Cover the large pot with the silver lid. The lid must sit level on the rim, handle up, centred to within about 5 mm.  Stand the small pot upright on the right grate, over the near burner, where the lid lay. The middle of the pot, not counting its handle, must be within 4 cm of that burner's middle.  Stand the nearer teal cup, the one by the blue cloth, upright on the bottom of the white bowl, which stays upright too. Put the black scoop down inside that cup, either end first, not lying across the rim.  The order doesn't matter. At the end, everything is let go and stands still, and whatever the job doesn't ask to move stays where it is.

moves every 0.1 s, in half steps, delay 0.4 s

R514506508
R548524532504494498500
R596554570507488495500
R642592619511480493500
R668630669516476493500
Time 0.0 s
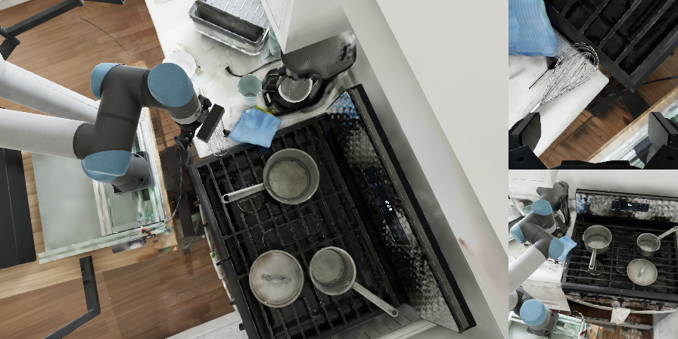C581 R460700308499600499455498411085

R636612646513480494500
R628636676515478494500
R608648690514478496500
R578620655511482497500
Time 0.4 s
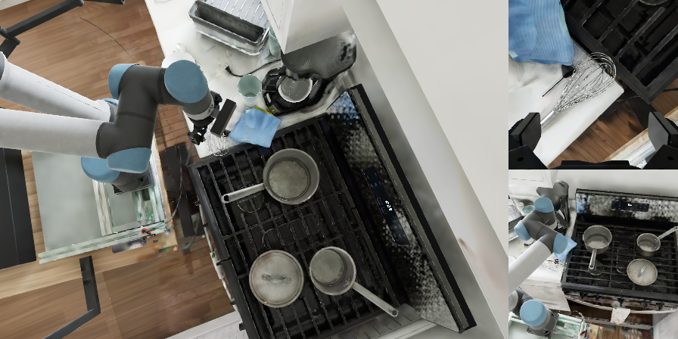C581 R475709320502600503461503408085

R562622655510482499500
R540600624510486499500
R525572590507490499500
R513548558504494500500
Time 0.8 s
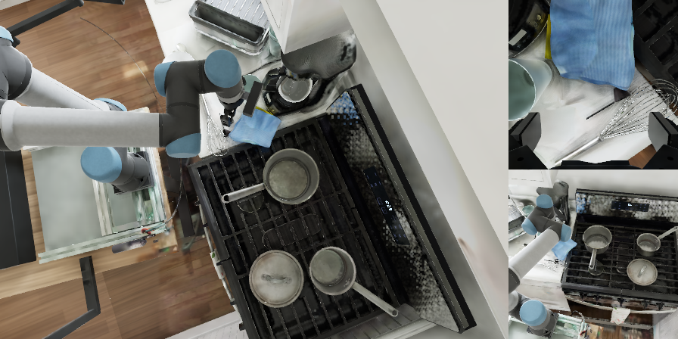C581 R488723338503600508469508405085

R507526532
R503514515
R501508507
R500504504
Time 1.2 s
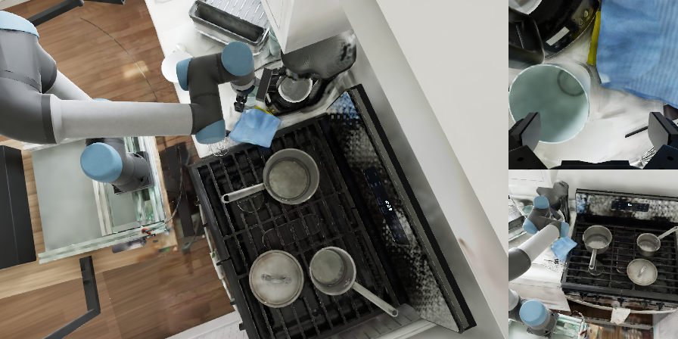C581 R493734352503599511474512404085

R499504502
hold
hold
hold
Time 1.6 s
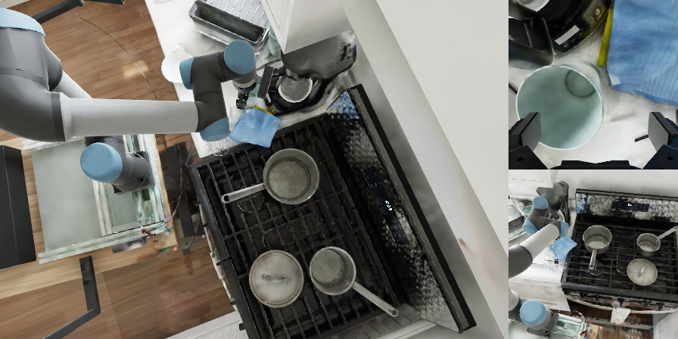C581 R493735353503599512474512404085

hold
R500526500
R499576497
R498600496
R496590495
R496564495
R498538496
R498520496
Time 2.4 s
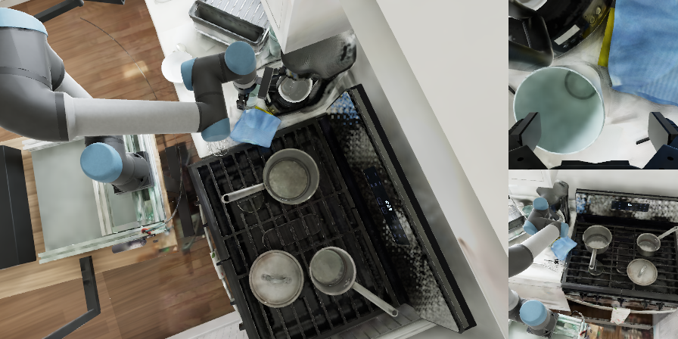C581 R493742354503599512475512404085

R499510497
R499506497
R499504497
hold
